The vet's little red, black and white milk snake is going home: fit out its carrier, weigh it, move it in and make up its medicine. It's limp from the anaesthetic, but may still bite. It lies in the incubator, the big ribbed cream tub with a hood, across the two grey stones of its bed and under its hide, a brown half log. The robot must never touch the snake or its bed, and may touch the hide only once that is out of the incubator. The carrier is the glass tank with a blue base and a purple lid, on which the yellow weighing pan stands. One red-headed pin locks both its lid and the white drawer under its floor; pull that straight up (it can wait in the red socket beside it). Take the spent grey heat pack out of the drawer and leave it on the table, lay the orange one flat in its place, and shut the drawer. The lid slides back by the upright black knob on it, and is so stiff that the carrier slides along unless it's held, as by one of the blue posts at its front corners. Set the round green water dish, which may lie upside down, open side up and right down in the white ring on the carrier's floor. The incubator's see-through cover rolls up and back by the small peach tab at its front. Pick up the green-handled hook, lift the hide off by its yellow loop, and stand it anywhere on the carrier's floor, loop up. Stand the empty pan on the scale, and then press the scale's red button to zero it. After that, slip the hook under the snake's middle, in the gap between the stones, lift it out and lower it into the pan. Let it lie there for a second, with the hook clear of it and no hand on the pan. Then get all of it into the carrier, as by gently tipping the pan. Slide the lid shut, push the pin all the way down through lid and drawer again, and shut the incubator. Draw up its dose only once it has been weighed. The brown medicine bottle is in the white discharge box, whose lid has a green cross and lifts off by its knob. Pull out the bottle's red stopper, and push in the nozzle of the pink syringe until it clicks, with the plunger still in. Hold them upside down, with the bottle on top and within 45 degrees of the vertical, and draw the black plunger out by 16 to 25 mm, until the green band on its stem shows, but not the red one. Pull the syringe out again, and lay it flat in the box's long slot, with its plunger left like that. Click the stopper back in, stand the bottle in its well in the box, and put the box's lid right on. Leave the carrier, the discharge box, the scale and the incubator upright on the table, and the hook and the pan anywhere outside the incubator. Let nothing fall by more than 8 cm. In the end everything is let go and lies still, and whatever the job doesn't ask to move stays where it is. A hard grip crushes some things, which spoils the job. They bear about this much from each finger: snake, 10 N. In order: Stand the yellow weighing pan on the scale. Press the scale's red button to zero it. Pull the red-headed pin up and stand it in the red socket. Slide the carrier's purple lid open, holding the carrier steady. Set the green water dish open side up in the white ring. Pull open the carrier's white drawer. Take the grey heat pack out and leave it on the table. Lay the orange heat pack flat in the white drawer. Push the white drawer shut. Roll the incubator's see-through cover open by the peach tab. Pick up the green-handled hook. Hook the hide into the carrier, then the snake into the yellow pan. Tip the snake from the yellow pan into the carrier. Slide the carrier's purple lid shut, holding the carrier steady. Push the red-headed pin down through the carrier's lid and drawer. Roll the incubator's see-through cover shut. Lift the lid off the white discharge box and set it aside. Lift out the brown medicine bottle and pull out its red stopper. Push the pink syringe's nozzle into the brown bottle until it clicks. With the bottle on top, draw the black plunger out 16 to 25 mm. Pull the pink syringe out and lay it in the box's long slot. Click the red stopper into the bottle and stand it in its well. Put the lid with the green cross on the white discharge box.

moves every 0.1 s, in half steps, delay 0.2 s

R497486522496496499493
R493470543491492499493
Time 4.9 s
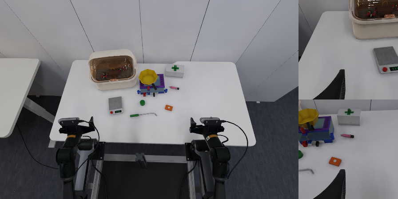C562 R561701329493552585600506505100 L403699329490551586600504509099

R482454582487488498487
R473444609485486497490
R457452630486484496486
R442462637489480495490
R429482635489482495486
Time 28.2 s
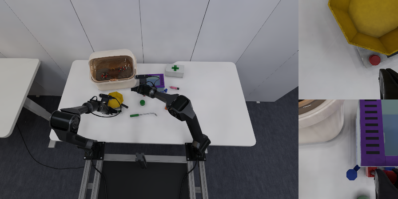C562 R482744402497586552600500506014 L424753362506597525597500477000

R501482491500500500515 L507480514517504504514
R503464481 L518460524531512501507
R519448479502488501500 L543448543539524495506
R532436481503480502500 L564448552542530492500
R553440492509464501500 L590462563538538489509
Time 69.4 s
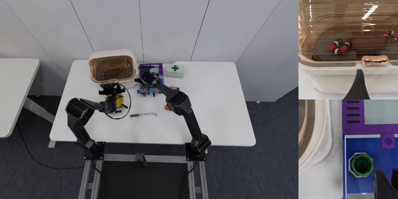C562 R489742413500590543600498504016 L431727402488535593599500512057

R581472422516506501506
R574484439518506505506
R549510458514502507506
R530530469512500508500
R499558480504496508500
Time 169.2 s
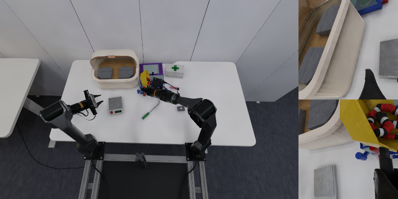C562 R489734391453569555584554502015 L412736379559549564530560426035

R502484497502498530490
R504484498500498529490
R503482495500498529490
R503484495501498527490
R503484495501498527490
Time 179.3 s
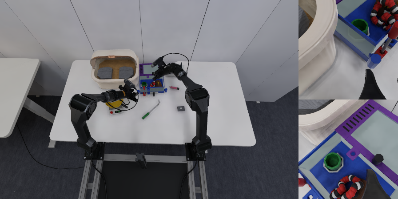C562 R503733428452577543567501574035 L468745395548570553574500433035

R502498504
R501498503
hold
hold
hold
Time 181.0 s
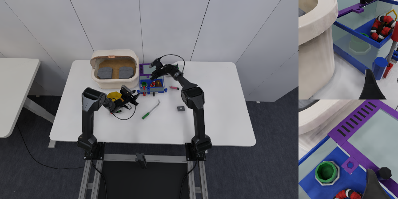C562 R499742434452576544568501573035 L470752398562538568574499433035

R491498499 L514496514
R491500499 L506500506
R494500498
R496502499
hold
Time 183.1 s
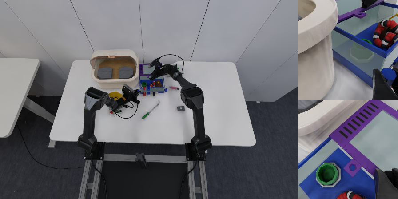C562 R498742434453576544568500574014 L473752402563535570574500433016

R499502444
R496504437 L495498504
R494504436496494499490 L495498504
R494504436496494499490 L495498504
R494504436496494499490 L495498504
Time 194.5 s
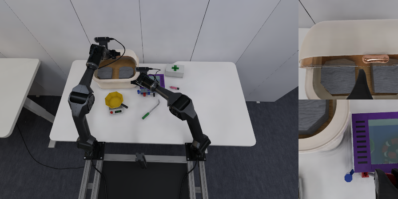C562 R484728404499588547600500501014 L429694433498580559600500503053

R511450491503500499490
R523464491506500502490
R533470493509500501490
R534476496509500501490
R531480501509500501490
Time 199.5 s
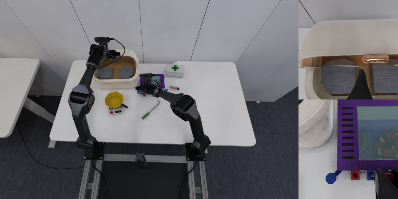C562 R490742402500585553600498503014 L429694433498580559600500503053

R501500498498502499519 L501528527
R501484488498502499515 L500538536
R499458480 L501538539
R498448477 L502528533
R497444476 L502518526506502499500
R499454480 L502512518507502500500
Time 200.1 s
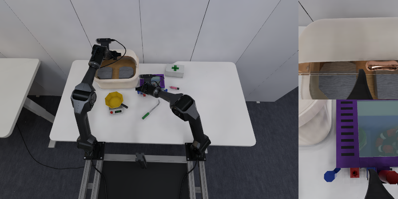C562 R490742401501586552600498502031 L429702438498582557600501503053

R499462483 L503510514506502499500
R501470488 L503510509
R499474490 L501508506
R500476493 L501508503
R500476493 L501506503
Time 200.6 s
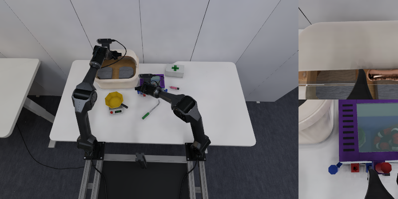C562 R490738399501586552600498502031 L429704440498581559600500503053

R499476494 L501504503
R499476494 L501504503
R499480494 L502504501502500501495
R499486497 L502502501502500501495
R498494499 L500502500500500500492
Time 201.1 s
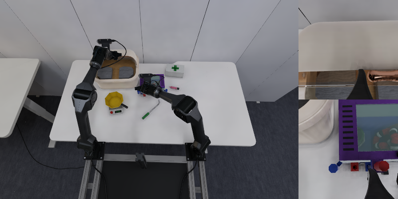C562 R490736398501585552600498502031 L429704441499580559600500503052

L499502497499500502492
L499502497499500502492
L499502497499500502492
L498502499499498502495
L498502499499498502495
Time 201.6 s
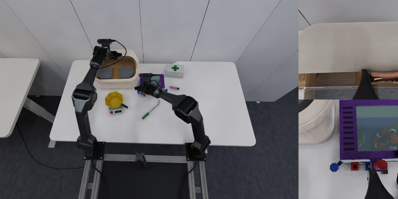C562 R490735398500585552600498502031 L430704441499580560600500503045

L498502499500498500506
hold
R517486518503498502500 L499504483
R533470537506496506500 L502506468
R567468562508500506500 L503512456500500500500
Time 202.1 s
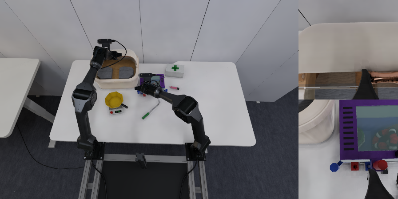C562 R490735398500585552600498503031 L430704441499579561600500503045

R593472581510504507500 L504514447
R610490590508508503500 L505520446
R617502592506508502500 L506524448
R617514595507510500500 L504528450497502501500
R614520595507510500500 L505530453
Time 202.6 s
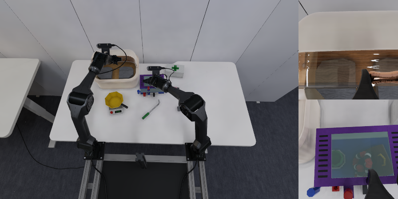C562 R505730411500583556600501500031 L430706433498578562600500503045

R611528600508510498500 L505534453
R606532604508510498500 L504538455497502501500
R597534603510508499505 L504542457
R589532600510506499505 L505544460498502499500
R572528584510504499500 L506546463
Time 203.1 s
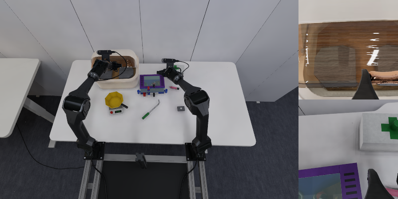C562 R530735432506580560600500491033 L430711424498577563600500503045

R554522570510502499500 L506550466
R533516548507500500500 L507552468500500500500
R517510533 L506556470
R508506520 L507566468
R506504513 L506574470493500500500
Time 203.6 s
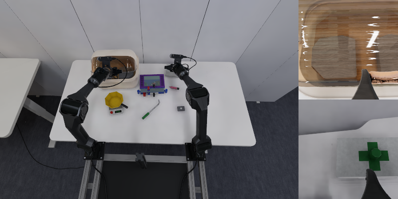C562 R541739444509577563599499488035 L430716419499574567600500502045

R505504511 L506580473491500499500
R504506508 L506582480493500500500
R504506508 L503570488
R504506508 L503558495
R503506507 L503530499
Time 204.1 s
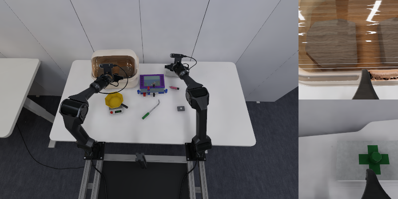C562 R541739445508577563599499489035 L430728414498576565600500503044

R502502504 L502510504
L503508502
L503508502
L505510503
L503510502
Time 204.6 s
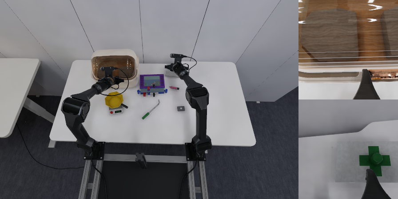C562 R541739445507577564599500489035 L430731413498576565600501503043

L503508502
L505508503
L503508502
L503508502
L503506502
L503508502
L504508501
L504506501
L503508499
L502508501
L502506501
R503518517 L504506501498502499514
R506538531500502500500 L503508499500502500513
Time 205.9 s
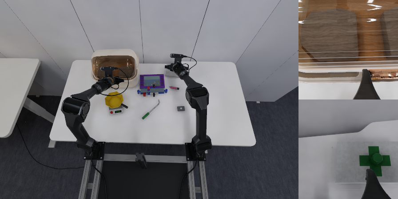C562 R541739445507577564599500489035 L431731414498576565600500503043

R507546536 L502484487500500500507
R508550532 L499452473
R505538525 L498446467
R503528521 L496444466
R501516513 L497458472
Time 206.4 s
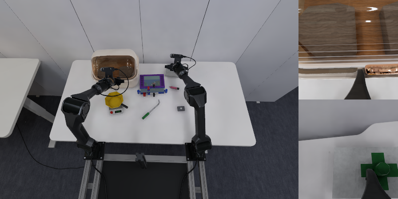C562 R542747451508577564599500488035 L431730411499577564600499503056

R501508506 L497466476
L497476483
L496480488
L497484491
L498484492
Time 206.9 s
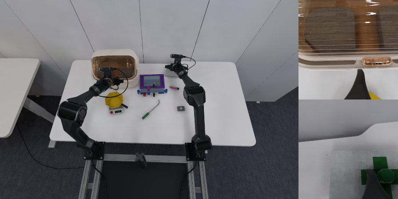C562 R543749453508577564599500488035 L431726408499577564600499503056

R500502500500500500465 L498484492
R500502500500500500465 L498484492
R500502500500500500479 L497486493
R501502498500500500485 L498492496
R501502498500500500485 L499496497
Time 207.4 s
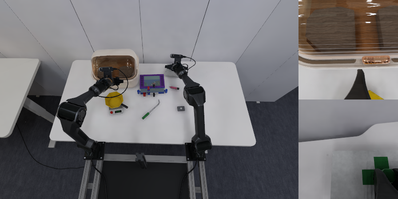C562 R543749453508576564599500488016 L431725408499576565600499503056

R500502500500500500485
R500494500
R500486500
R499478502
R501470503
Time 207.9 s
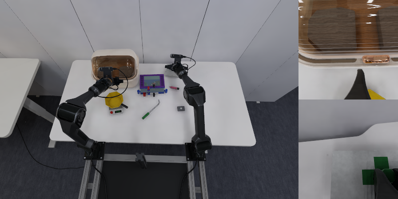C562 R543749453508577564599500488016 L431724407498576565600500503056

R501460506
R503452507
R503442507
R502434504
R502430501
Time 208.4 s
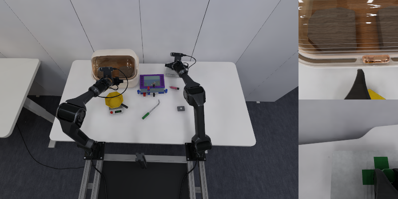C562 R543745454508577563599500488016 L431724407498576565600500503056

R502426501
R504424498
R505424496
R511436495
R518448498
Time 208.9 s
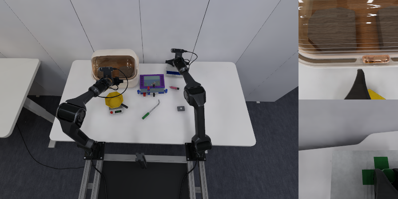C562 R543736454508578563599500488016 L431724407498576565600500503056

R542458494
R565460488
R602464477504502501490
R625468471
R639486465506500499490
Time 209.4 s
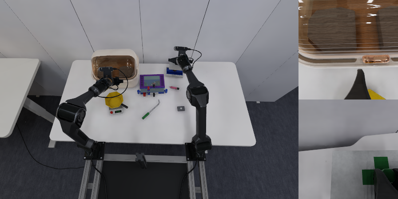C562 R552731452508578562599500488016 L431724407498576565600500503056

R643502463506500499490
R620530467506498499490
R600550473506498499490
R569564483506498499490
R543572493506498499490
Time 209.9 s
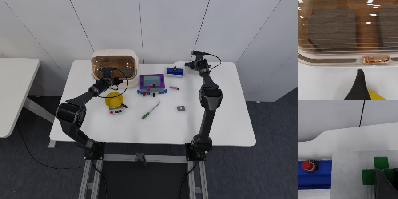C562 R580738444509578562599500486016 L431724407498576565600500503056

R519572501506498499490
R508572503
R501552503
R499534504
R498512506
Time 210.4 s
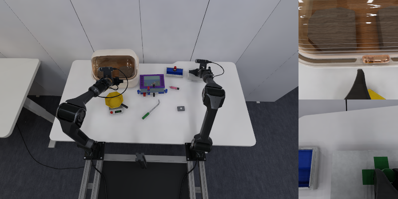C562 R586753442509578563599500487016 L431724407498576565600500503056

R498502503
hold
hold
hold
R498502499500498500521
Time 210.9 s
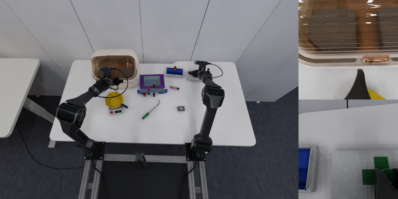C562 R586755443509576564599500487016 L431724407498576565600500503056

R498502499500500500521
R498502499500500500517
hold
hold
hold
hold
